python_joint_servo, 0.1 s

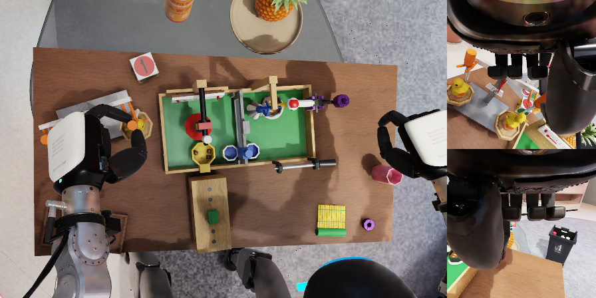R joints -25 -69 -35 12 -37 -38 14, 335 -261 306, 39 12 -91, -88 -24 -41, 0, tips -29 -90 197, -27 -105 208, -11 -72 124, 12 -75 124, 33 -86 130. L joints -21 63 24 -32 -31 48 -2, 324 222 357, 40 -58 -71, 81 59 -2, 15, tips 3 86 197, 4 118 204, 10 76 122, 32 81 120, 54 87 122. Camera 314 189 1016, -4 -18 -98, 3 -98 18
right.servo_j([-0.437, -1.213, -0.604, 0.212, -0.654, -0.670, 0.248])
right.gripper.move(0.000)
right.move_thumb(-0.029, -0.090, 0.197)
right.move_index(-0.027, -0.105, 0.208)
right.move_middle(-0.011, -0.072, 0.124)
right.move_ring(0.012, -0.075, 0.124)
right.move_little(0.033, -0.086, 0.130)
left.servo_j([-0.370, 1.103, 0.420, -0.551, -0.535, 0.840, -0.026])
left.gripper.move(0.015)
left.move_thumb(0.003, 0.086, 0.197)
left.move_index(0.004, 0.118, 0.204)
left.move_middle(0.010, 0.076, 0.122)
left.move_ring(0.032, 0.081, 0.120)
left.move_little(0.054, 0.087, 0.122)

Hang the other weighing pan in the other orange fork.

left.servo_j([-0.431, 1.129, 0.367, -0.472, -0.528, 0.816, -0.047])
left.gripper.move(0.000)
